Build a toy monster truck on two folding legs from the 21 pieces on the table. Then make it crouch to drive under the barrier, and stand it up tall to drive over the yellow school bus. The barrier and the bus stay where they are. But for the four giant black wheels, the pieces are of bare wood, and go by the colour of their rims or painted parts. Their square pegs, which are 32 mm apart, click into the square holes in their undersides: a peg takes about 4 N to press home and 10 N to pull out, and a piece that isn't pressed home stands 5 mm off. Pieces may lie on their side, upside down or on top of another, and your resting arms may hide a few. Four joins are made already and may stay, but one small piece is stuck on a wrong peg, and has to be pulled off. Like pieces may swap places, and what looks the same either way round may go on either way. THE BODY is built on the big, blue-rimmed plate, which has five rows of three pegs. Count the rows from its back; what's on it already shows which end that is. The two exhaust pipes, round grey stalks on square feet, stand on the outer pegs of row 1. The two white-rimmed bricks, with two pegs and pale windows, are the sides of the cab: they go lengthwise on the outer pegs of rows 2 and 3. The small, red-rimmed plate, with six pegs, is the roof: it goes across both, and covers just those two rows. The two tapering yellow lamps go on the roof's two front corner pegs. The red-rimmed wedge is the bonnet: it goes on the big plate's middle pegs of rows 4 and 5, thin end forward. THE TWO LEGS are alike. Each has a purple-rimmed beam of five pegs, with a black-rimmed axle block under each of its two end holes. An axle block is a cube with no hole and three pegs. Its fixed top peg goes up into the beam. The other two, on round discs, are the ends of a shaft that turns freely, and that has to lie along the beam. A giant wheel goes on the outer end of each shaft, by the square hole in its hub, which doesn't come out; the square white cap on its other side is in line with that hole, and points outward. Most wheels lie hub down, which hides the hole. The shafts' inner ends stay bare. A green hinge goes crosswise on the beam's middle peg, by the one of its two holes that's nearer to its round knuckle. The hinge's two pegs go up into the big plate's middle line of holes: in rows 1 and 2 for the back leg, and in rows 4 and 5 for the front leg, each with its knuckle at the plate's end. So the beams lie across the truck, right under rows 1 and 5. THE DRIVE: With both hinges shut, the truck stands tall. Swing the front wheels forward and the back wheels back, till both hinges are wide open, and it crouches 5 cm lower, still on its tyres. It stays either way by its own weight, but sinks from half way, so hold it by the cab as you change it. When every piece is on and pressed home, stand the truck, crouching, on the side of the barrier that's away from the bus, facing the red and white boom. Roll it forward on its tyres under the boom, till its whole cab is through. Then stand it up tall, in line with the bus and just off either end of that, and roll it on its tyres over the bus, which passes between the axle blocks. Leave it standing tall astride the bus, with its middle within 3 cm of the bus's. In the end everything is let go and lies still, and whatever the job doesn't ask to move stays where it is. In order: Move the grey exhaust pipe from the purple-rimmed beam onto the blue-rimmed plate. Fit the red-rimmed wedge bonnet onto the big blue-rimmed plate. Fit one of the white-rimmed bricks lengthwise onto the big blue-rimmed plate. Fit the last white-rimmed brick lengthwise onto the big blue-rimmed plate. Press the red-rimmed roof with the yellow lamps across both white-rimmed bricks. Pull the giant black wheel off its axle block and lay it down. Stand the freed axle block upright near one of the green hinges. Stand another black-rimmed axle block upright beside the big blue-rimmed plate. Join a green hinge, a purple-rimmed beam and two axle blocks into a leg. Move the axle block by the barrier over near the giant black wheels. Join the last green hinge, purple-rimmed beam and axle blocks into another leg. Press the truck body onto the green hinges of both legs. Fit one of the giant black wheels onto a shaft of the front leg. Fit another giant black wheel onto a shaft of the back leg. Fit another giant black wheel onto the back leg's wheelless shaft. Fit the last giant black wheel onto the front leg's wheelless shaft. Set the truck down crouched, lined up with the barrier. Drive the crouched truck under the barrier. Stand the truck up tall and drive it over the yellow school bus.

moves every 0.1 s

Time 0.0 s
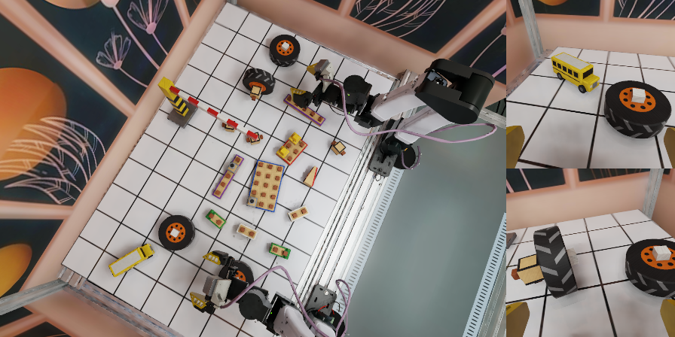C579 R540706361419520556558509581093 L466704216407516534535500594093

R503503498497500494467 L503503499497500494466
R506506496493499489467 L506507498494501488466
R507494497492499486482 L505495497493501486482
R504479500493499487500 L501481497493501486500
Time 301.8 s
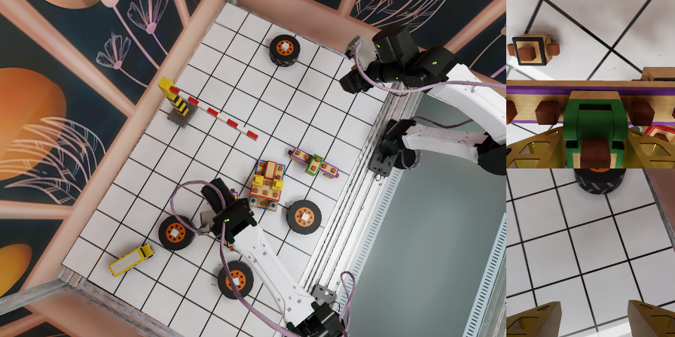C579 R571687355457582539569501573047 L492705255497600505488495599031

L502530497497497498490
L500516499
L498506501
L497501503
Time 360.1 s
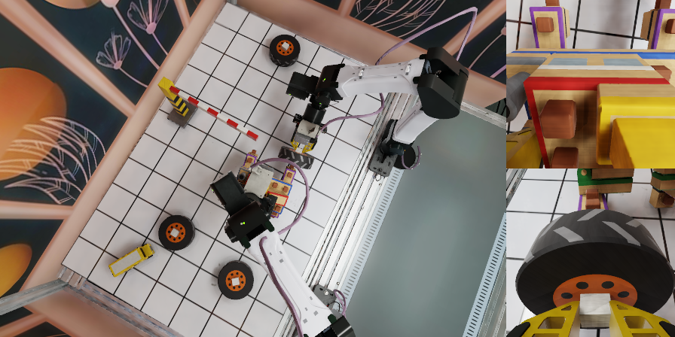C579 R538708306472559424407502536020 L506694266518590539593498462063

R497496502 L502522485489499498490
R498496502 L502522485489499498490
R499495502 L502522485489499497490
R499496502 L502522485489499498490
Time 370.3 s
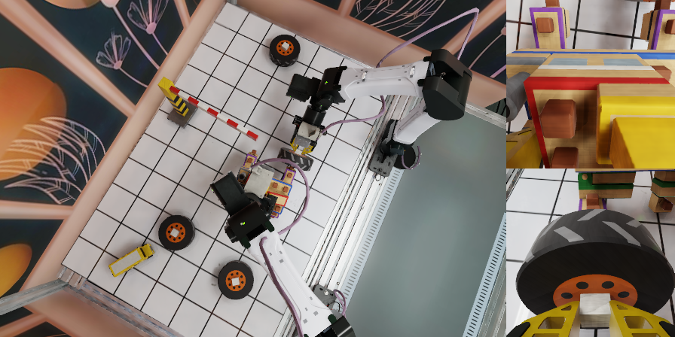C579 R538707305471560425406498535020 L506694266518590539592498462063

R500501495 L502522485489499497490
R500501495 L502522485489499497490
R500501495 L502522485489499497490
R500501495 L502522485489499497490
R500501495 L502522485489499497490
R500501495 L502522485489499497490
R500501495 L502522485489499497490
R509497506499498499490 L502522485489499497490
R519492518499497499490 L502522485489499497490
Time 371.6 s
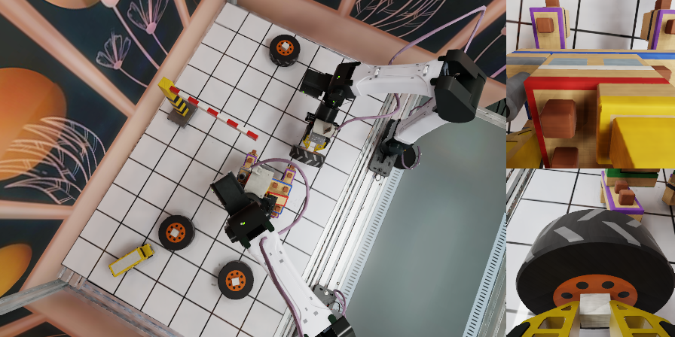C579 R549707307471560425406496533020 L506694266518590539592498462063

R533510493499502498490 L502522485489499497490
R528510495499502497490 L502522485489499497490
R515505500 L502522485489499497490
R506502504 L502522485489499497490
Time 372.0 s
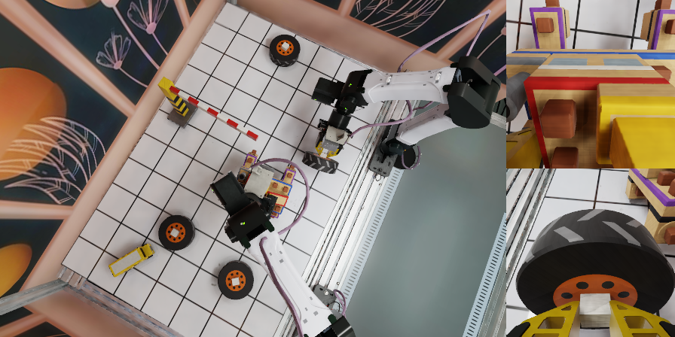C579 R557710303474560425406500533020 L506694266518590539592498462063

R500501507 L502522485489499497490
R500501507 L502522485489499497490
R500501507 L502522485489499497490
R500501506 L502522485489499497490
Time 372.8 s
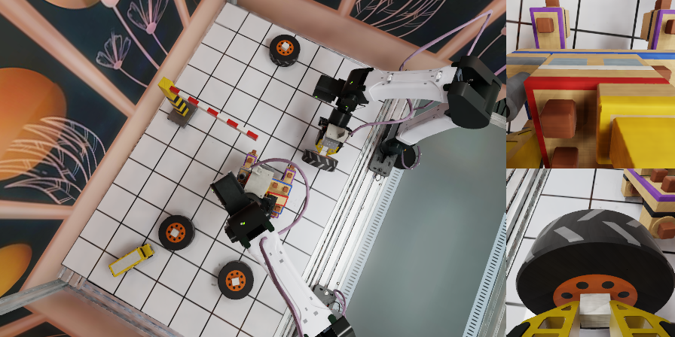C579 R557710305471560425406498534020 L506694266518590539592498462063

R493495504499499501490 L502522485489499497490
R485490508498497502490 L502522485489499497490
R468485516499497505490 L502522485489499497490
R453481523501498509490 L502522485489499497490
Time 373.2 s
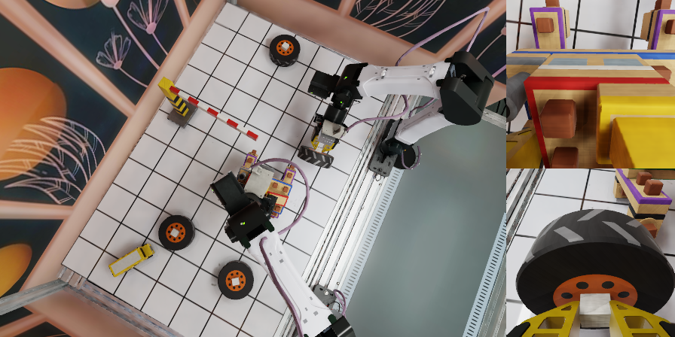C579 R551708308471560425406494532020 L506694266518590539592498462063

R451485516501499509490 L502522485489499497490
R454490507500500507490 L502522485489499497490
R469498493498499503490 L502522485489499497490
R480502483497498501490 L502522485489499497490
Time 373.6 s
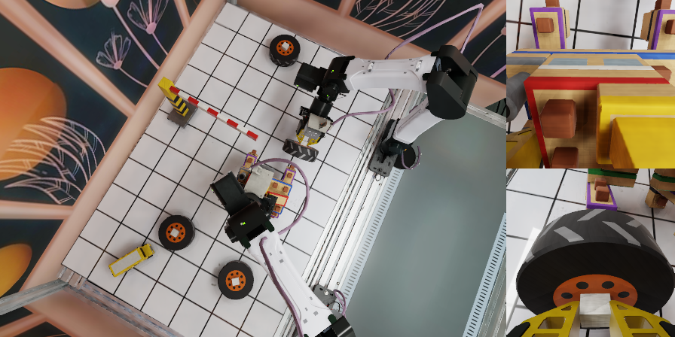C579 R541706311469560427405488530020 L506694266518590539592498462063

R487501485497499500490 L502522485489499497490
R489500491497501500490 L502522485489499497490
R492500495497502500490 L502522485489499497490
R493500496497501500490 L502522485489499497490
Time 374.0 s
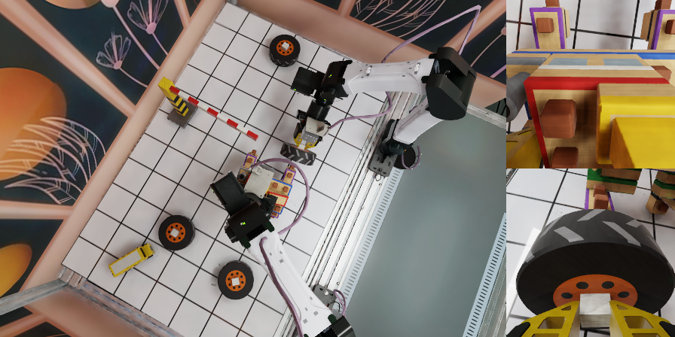C579 R540706309469560427405487529020 L506694266518590539592498462063

R494500495497501499490 L502522485489499497490
R495500495497501499490 L502522485489499497490
R495500496497500499490 L503522485489499497490
R497500497 L502522485489499497490
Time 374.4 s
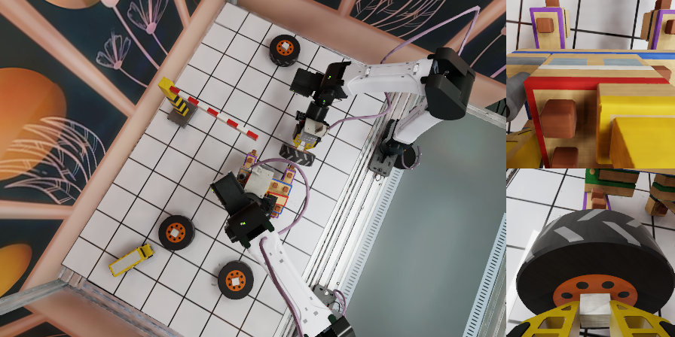C579 R539707308469559426405489530020 L506694266518590539592498462063

R498500499 L502522485489499497490
R497498500 L502522485489499497490
R498498500 L502522485489499497490
R498498501 L502522485489499497490
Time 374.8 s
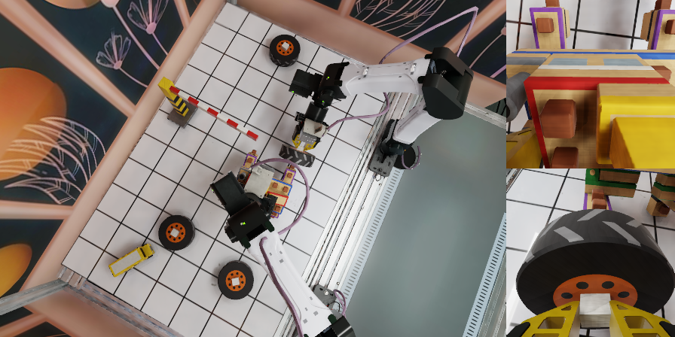C579 R539707308470558425405490530020 L506694266518590539592498462063

R498498501 L502522485489499497490
R498498501 L502522485489499497490
R498498501 L502522485489499497490
L502522485489499497490
L502522485489499497490
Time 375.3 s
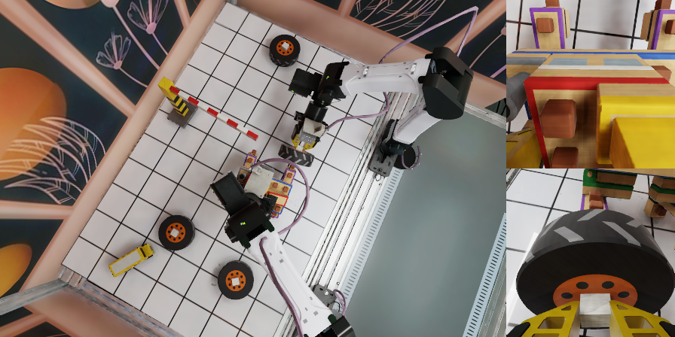C579 R538706308469558425405489530020 L506694266518590539592498462063

L502522485489499497490
L502522485489499497490
R500502498500501501490 L502522485489499497490
R499504497500503501490 L502522485489499497490
R499504497 L502522485489499497490
R502504497 L502522485489499497490
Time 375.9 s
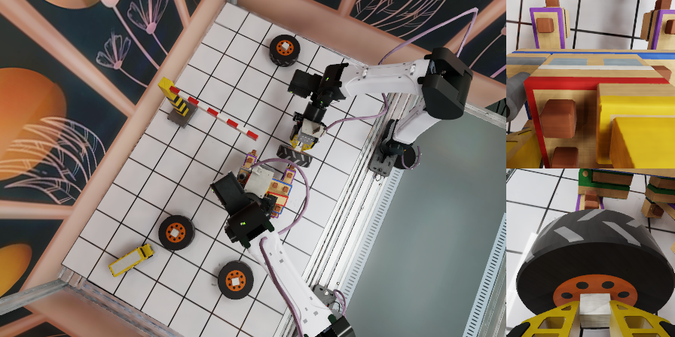C579 R537707308468558425406488531020 L506694266518590539592498462063

R503502498 L502522485489499497490
R504502498 L502522485489499497490
R505502498 L502522485489499497490
R506502498 L502522485489499497490
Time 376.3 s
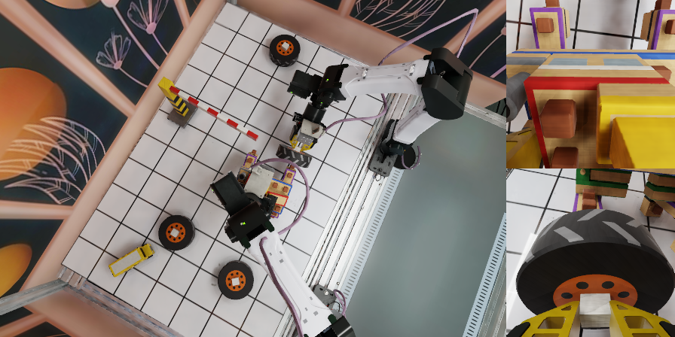C579 R537708307467558426406489532020 L506694266518590539592498462063

R505500498 L502522485489499497490
R502497499 L502522485489499497490
R500496500 L502522485489499497490
R500498500 L502522485489499497490
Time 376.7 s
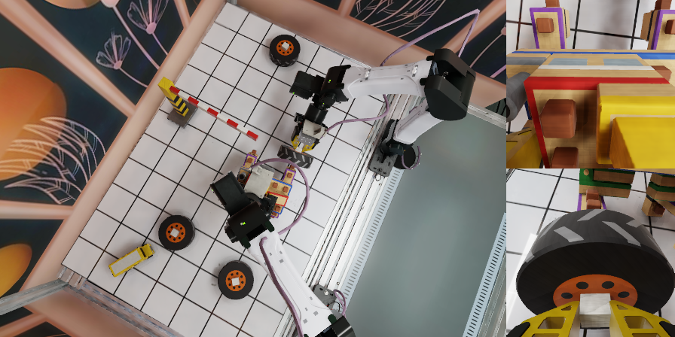C579 R538707307467558426406488533020 L506694266518590539592498462063

L502522485489499497490
L502522485489499497490
L502522485489499497490
L502522485489499497490
L502522485489499497490
R501500494500498500490 L502522485489499497490
R501500488500495500490 L502522485489499497490
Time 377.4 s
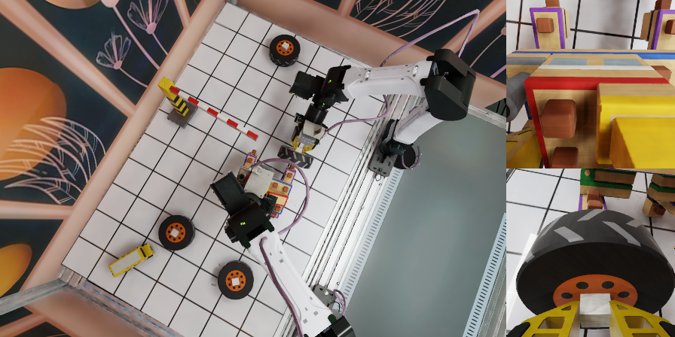C579 R538708307467558426406488533020 L506694266518590539592498462063

R501500489500496500490 L502522485489499497490
R501500494 L502522485489499497490
R501500496 L502522485489499497490
R501500496 L502522485489499497490
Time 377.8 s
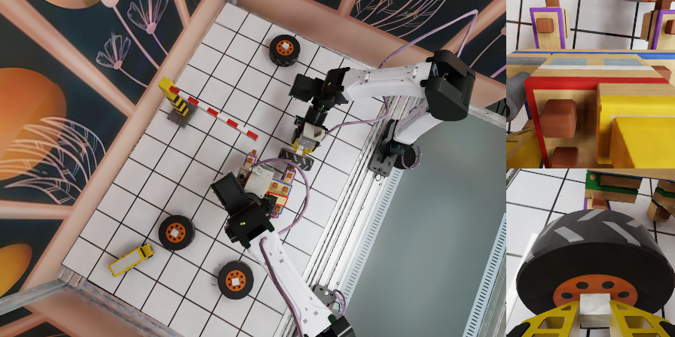C579 R538708305468558425406488530020 L506694266518590539592498461063

R501500496 L502522485489499497490
R501500496 L502522485489499497490
R501500496 L502522485489499497490
R501500496 L502522485489499497490
R501500496 L502522485489499497490
R501500497 L502522485489499497490
R501500497 L502522485489499497490
R501500497 L502522485489499497490
R500501495 L502522485489499497490
R500502494 L502522485489499497490
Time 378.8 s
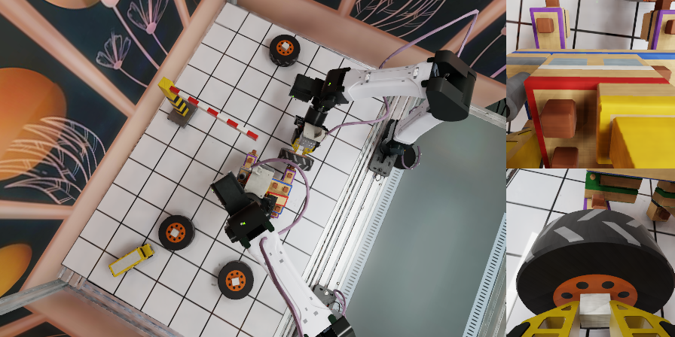C579 R538707305468559426406487530020 L506694266518590539592498461063

R500502494 L502522485489499497490
R500501494 L502522485489499497490
R500501494 L502522485489499497490
R500501494 L502522485489499497490
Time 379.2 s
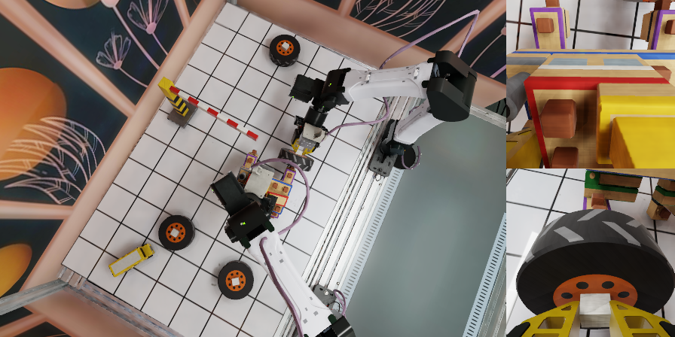C579 R538708305468559426406488531020 L506694266518590539592498461063

R500501494 L502522485489499497490
R500501495 L502522485489499497490
R500501495 L502522485489499497490
R500501494 L502522485489499497490
R499500502498500500490 L502522485489499497490
R499499510498502500490 L502522485489499497490
R499499510 L502522485489499497490
R499499510498502501490 L502522485489499497490
R499500508 L502522485489499497490
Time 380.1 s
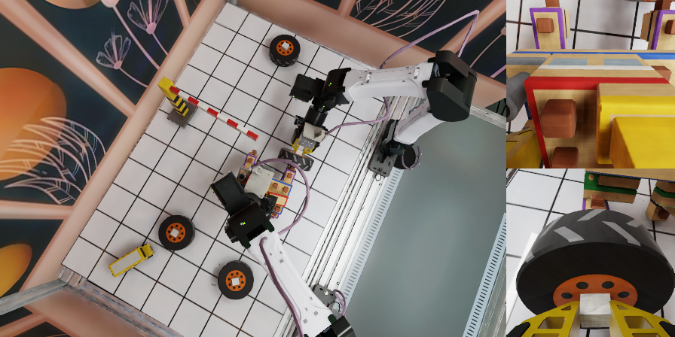C579 R538707305468559426406488531020 L506694266518590539592498461063

R499501507 L502522485489499497490
R499502507 L502522485489499497490
R499502507 L502522485489499497490
R499502507 L502522485489499497490
R499502507 L502522485489499497490
R499502507 L502522485489499497490
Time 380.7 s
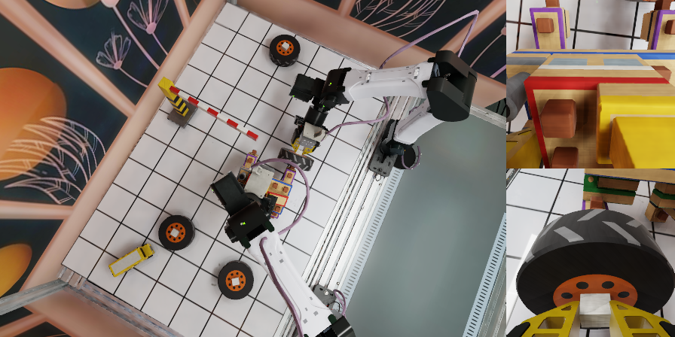C579 R538707305467558425406488532020 L506694266518590539592498461063

R500502507 L502522485489499497490
R500503505 L502522485489499497490
R500503503 L502522485489499497490
R500503501 L502522485489499497490
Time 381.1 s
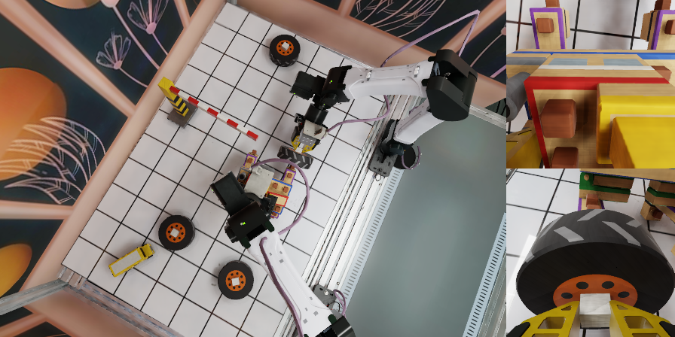C579 R538707306466557425406487532020 L506694266518590539592498461063

R500503501 L502522485489499497490
R500501501 L502522485489499497490
R500500500 L502522485489499497490
L502522485489499497490
L502522485489499497490
R501499494501498500490 L502522485489499497490
R502499488500496500490 L502522485489499497490
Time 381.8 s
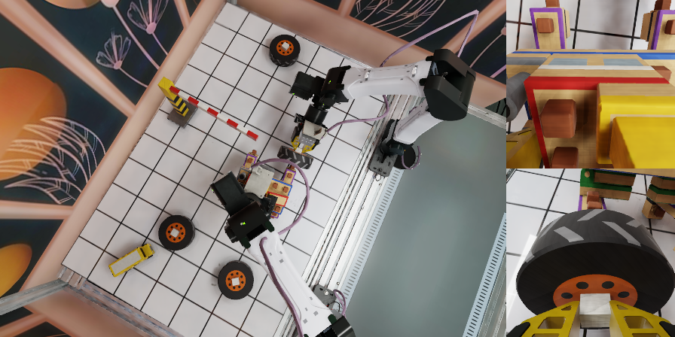C579 R538708306466557425406487532020 L506694266518590539592498461063

R502499489500496500490 L502522485489499497490
R501500491500497500490 L502522485489499497490
R501499494 L502522485489499497490
R501499495 L502522485489499497490
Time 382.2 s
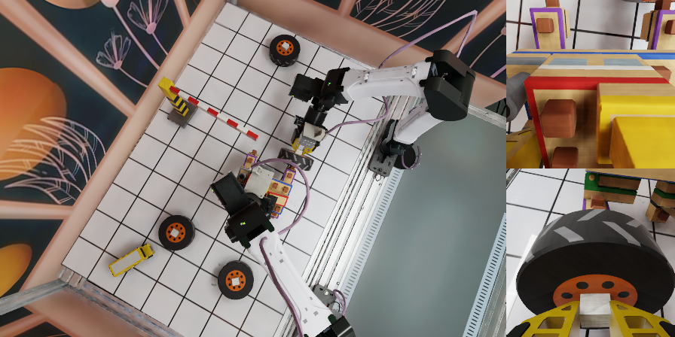C579 R538708305468557425406487531020 L506694266518590539592498461063

R501499495 L502522485489499497490
R501500495 L502522485489499497490
R501499496 L502522485489499497490
R501499496 L502522485489499497490
R501500496 L502522485489499497490
R501500496 L502522485489499497490
R500500495 L502522485489499497490
R500501493 L502522485489499497490
R499500493 L502522485489499497490
R500500494 L502522485489499497490
R500500494 L502522485489498497490
R500500494 L502522485489498497490
R500500494 L502522485489499497490
R500500494 L502522485489499497490
R500500494 L502522485489499497490
R500500494 L502522485489499497490
R500499502500501500490 L502522485489498497490
R499499509500504500490 L502522485489498497490
R499498510499504499490 L502522485489499497490
R500498510499504499490 L502522485489499497490
R500498508499503499490 L502522485489499497490
R499498507499503499490 L502522485489499497490
R499498507499503499490 L502522485489498497490
R499498507499503499490 L502522485489498497490
R499498507499503499490 L502522485489499497490
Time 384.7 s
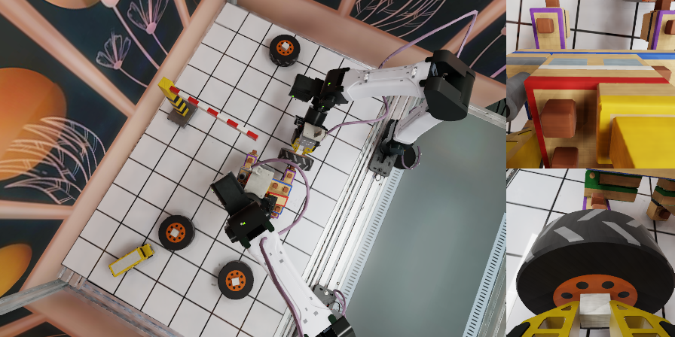C579 R538708305468558425406488531020 L506694266518590539592498461063

R499498506499503499490 L502522485489499497490
R498498504 L502522485489499497490
R498498502 L502522485489499497490
R498498501 L502522485489498497490
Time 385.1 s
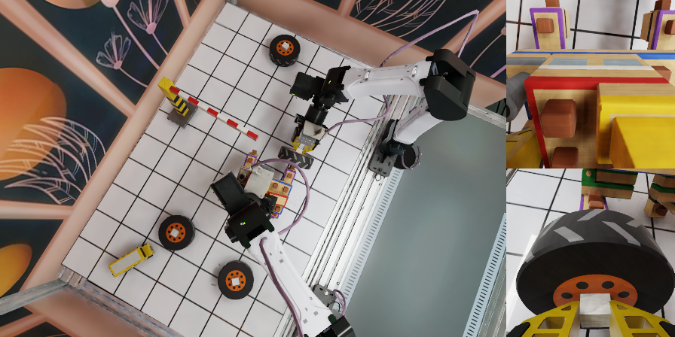C579 R538708306467558425406489533020 L506694266518590539592498461063

R498499501 L502522485489498497490
R498499501 L502522485489499497490
R498499501 L502522485489499497490
L502522485489499497490
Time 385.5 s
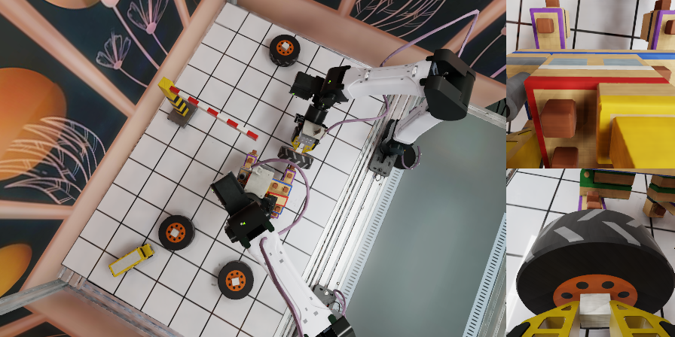C579 R538707306467557425406489533020 L506694266518590539592498461063

L502522485489498497490
L502522485489498497490
L502522485489499497490
L502522485489499497490
R501501493500497500490 L502522485489499497490
R502501486500495500490 L502522485489498497490
R502501487500495500490 L502522485489498497490
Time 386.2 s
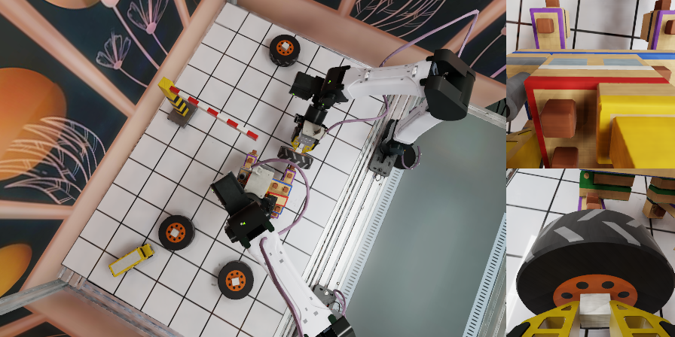C579 R538707306467557425406489532020 L506694266518590539592498461063

R502501490500496500490 L502522485489499497490
R501501494 L502522485489499497490
R501501495 L502522485489499497490
R501501495 L502522485489498497490
R501501495 L502522485489498497490
R501501496 L502522485489499497490
R501501496 L502522485489499497490
R501501496 L502522485489499497490
R501501496 L502522485489498497490
R500501495 L502522485489498497490
R500502493 L502522485489499497490
R500502493 L502522485489499497490
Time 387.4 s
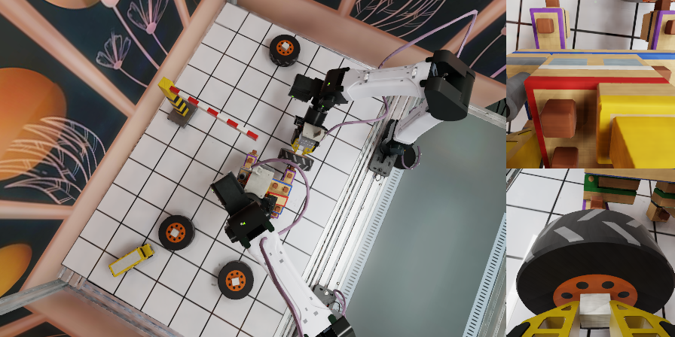C579 R538707305468558425406489531020 L506694266518590539592498461063

R500502494 L502522485489499497490
R500501494 L502522485489498497490
R500501494 L502522485489498497490
R500501494 L502522485489499497490
R500501494 L502522485489499497490
R500501494 L502522485489499497490
R500501494 L502522485489498497490
R500500502500501501490 L502522485489498497490
R499500510500503501490 L502522485489499497490
R500500511500503501490 L502522485489499497490
R500500510500503501490 L502522485489499497490
R500500508 L502522485489498497490
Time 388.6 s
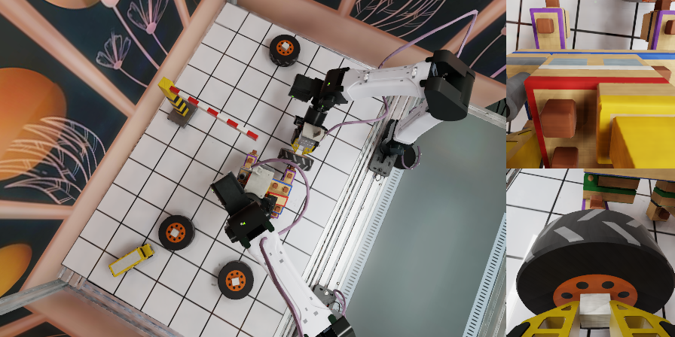C579 R538707305468558425406489531020 L506694266518590539592498461063

R499501507 L502522485489498497490
R499501507 L502522485489499497490
R499501507 L502522485489499497490
R500501507 L502522485489499497490
R499501507 L502522485489498497490
R500501507 L502522485489498497490
R500501505 L502522485489499497490
R500501502 L502522485489499497490
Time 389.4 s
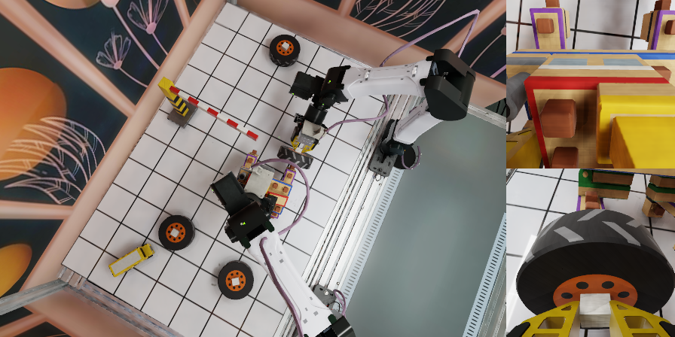C579 R538707307467558425406489533020 L506694266518590539592498461063

L502522485489499497490
L502522485489498497490
L502522485489498497490
R501501493500497501490 L502522485489498497490
R503501486500495500490 L502522485489499497490
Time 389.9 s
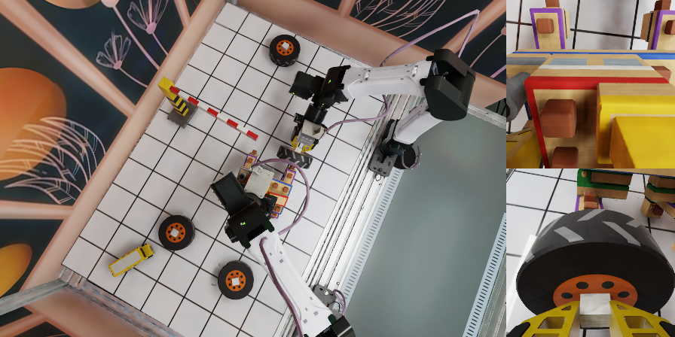C579 R537707307466558426406488533020 L506694266518590539592498461063

R503501487500495500490 L502522485489499497490
R503501489500496500490 L502522485489499497490
R502501494 L502522485489498497490
R502501495 L502522485489498497490
R502501495 L502522485489498497490
R502501495 L502522485489498497490
R502501495 L502522485489498497490
R502501495 L502522485489498497490
R502501495 L502522485489498497490
R502501495 L502522485489498497490
R502501495 L502522485489498497490
R502501495 L502522485489498497490
R502501496 L502522485489498497490
R502501496 L502522485489498497490
R502501496 L502522485489498497490
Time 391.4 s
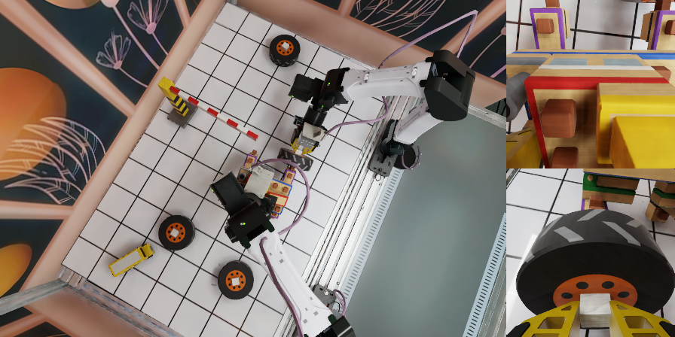C579 R538708305468558425406488531020 L506694266518590539592498461063

R502501495 L502522485489498497490
R501501494 L502522485489498497490
R500502492 L502522485489498497490
R500502493 L502522485489498497490
R501501493 L502522485489498497490
R501501493 L502522485489498497490
R501501493 L502522485489498497490
R501501493 L502522485489498497490
R501500493 L502522485489498497490
R501500493 L502522485489498497490
R501500493 L502522485489498497490
R509496507499497498490 L502522485489498497490
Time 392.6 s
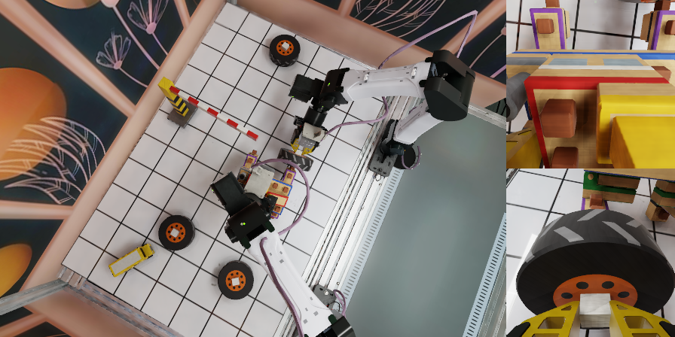C579 R538708305468558425406487530020 L506694266518590539592498461063

R518492522499496497490 L502522485489498497490
R505493540499497498490 L502522485489498497490
R487494555500500499490 L502522485489498497490
R474500552500501500490 L502522485489498497490
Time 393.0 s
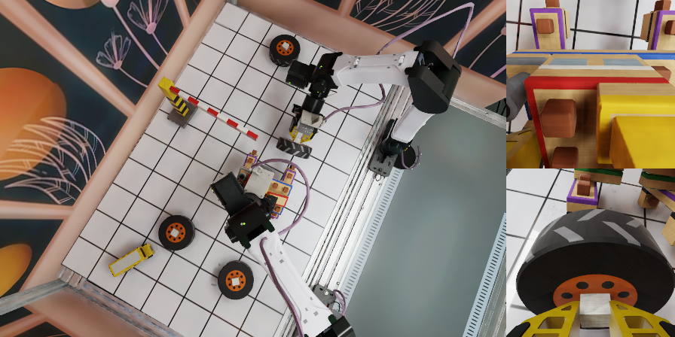C579 R535708317469558424405487529020 L506694266518590539592498461063

R473506542 L502522485489498497490
R479508531500501498490 L502522485489498497490
R483508527500502497490 L502522485489498497490
R492503519500502497490 L502522485489498497490
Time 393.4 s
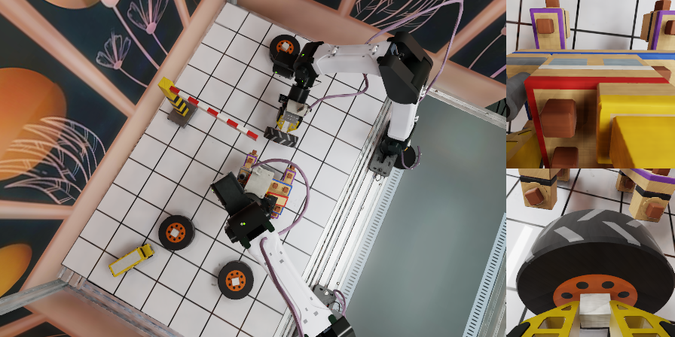C579 R526712325468557424405485528020 L506694266518590539592498461063

R498499515499503497490 L502522485489498497490
R503497510499502496490 L502522485489498497490
R504497508499502496490 L502522485489498497490
R504497508499502496490 L502522485489498497490
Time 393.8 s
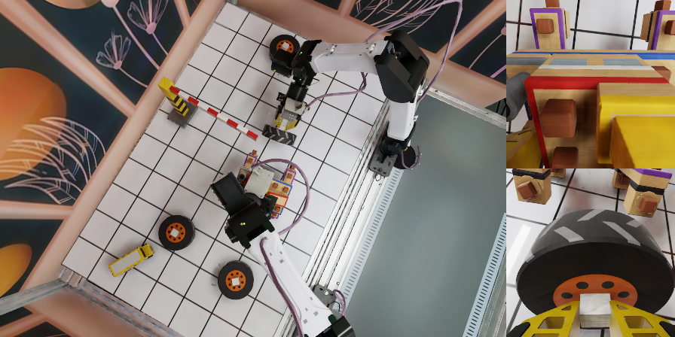C579 R526712326468557425405484528020 L506694266518590539592498461063

R503497508499502496490 L502522485489498497490
R503497507499502497490 L502522485489498497490
R503499504500501497490 L502522485489498497490
R503500501 L502522485489498497490
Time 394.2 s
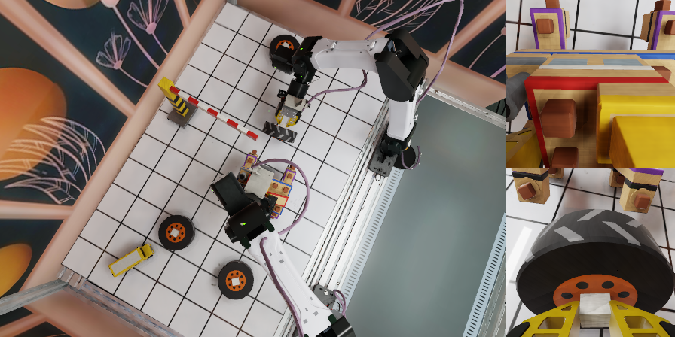C579 R526711328468557424406487530020 L506694266518590539592498461063

L502522485489498497490
L502522485489498497490
R500502501 L502522485489498497490
R500502501 L502522485489498497490
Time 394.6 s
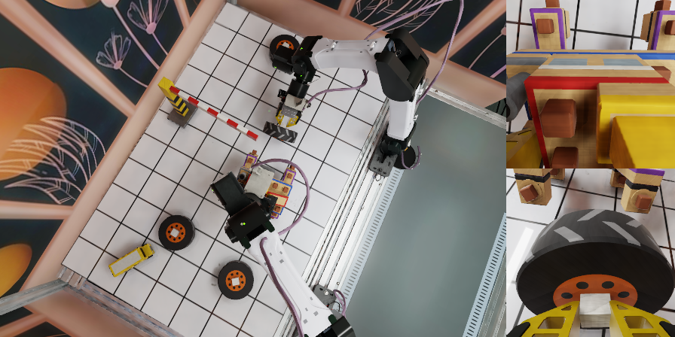C579 R526711328468557424406488530020 L506694266518590539592498461063

R500502501 L502522485489498497490
L502522485489498497490
L502522485489498497490
L502522485489498497490
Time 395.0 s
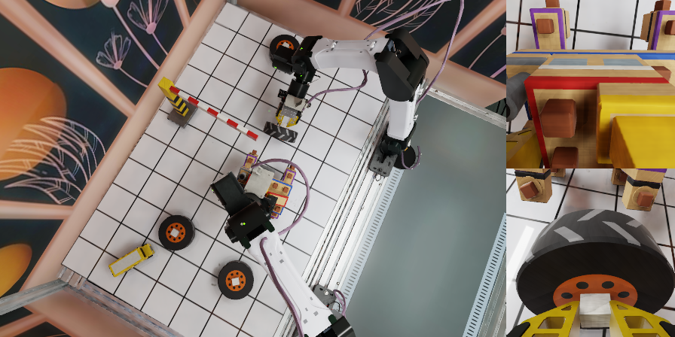C579 R527711328469558425405488530020 L506694266518590539592498461063

L502522485489498497490
L502522485489498497490
R506495494503497504490 L502522485489498497490
R513490488505495507490 L502522485489498497490
R522482478507493512490 L502522485489498497490
R528473470508493516490 L502522485489498497490
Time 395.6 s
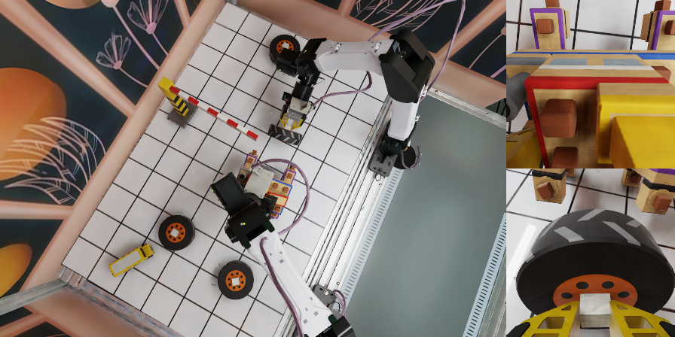C579 R532710325470559425405485527020 L506694266518590539592498461063

R521472464509493522490 L502522485489498497490
R513479462508494525490 L502522485489498497490
R505490466505496522490 L502522485489498497490
R498495471501498519490 L502522485489498497490
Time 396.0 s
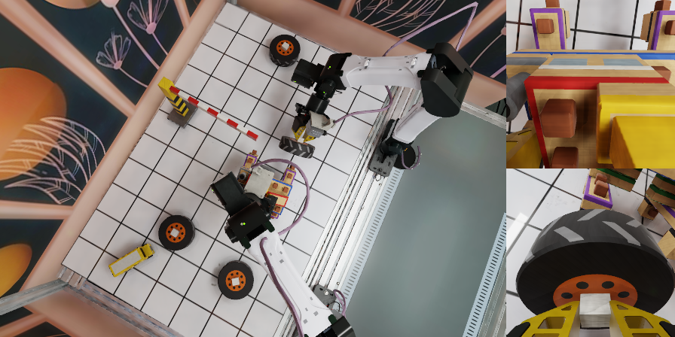C579 R539707314466560427407468517020 L506694266518590539592498461063

R496497477499500513490 L502522485489498497490
R498497479498500509490 L502522485489498497490
R498494485498500507490 L502522485489498497490
R497491491498500507490 L502522485489498497490
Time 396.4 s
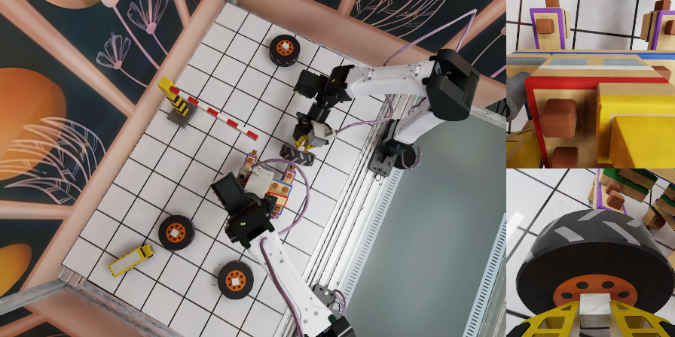C579 R539709309465559427408464516020 L506694266518590539592498461063

R497489495498501507490 L502522485489498497490
R498489495498501506490 L502522485489498497490
R499489495497501506490 L502522485489498497490
R499490495497501505490 L502522485489498497490
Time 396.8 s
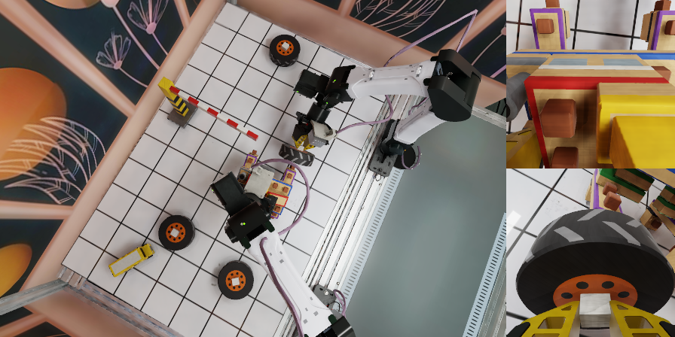C579 R539709309463558427409463516020 L506694266518590539592498461063

R499491495498500504490 L502522485488498497490
R498494497498500503490 L502522485489498497490
R499497497 L502522485489498497490
L502522485489498497490
